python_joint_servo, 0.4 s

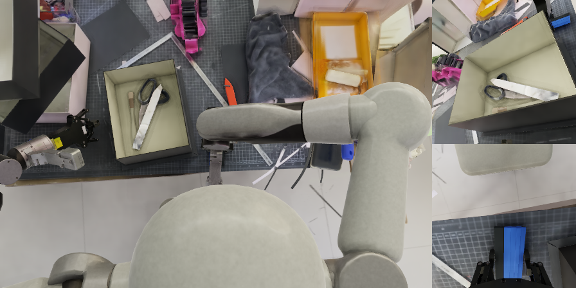R joints 89 16 -116 -99 -5 2 64, 307 -6 17, 0 0 -100, 10 100 0, 41. L joints 39 72 -15 -101 -10 -23 -34, 370 320 91, 52 -63 -58, -81 -15 -57, 0. Camera 126 3 1062, 18 0 -98, -2 -100 0
right.servo_j([1.556, 0.282, -2.021, -1.733, -0.095, 0.028, 1.112])
right.gripper.move(0.041)
left.servo_j([0.674, 1.263, -0.257, -1.759, -0.177, -0.400, -0.591])
left.gripper.move(0.000)

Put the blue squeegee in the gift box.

right.servo_j([1.602, 0.299, -2.005, -1.752, -0.057, 0.025, 1.117])
right.gripper.move(0.000)
